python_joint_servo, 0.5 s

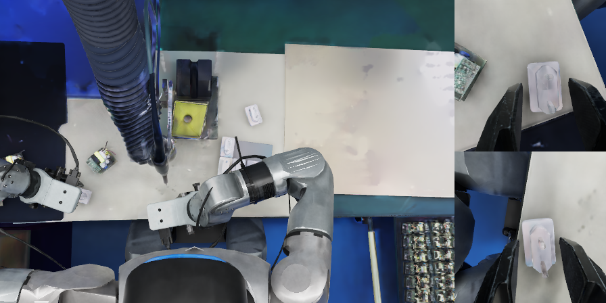R joints -66 -22 81 -30 78 70 -22, 108 26 22, -6 33 -94, 99 17 0, 32. L joints -23 89 -57 13 -15 -41 -58, 142 241 22, -18 -47 -86, -94 34 1, 34. Camera 142 -4 857, 10 -8 -99, -1 -100 8
right.servo_j([-1.146, -0.388, 1.420, -0.526, 1.359, 1.225, -0.391])
right.gripper.move(0.032)
left.servo_j([-0.398, 1.557, -0.999, 0.233, -0.263, -0.712, -1.016])
left.gripper.move(0.034)

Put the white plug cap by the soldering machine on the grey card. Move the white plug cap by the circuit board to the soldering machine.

right.servo_j([-1.147, -0.388, 1.423, -0.526, 1.347, 1.223, -0.375])
right.gripper.move(0.000)
left.servo_j([-0.397, 1.554, -0.999, 0.236, -0.260, -0.716, -1.016])
left.gripper.move(0.000)
